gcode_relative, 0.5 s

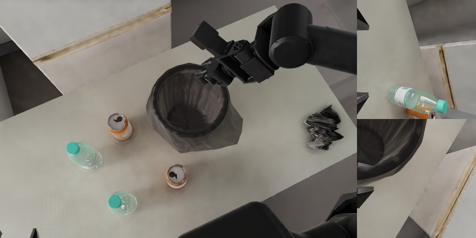R 469 -158 231, 40 31 -86, 62 -78 0, 24. L 262 431 191, 78 -30 -55, -38 -92 -3, 84. Camera 157 42 1050, 25 -10 -96, -37 -93 0

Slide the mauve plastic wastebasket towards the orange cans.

T1 G91 G1 X-6.4 Y18.5 Z0.5 A0.0 B0.0 C0.0 S0.0
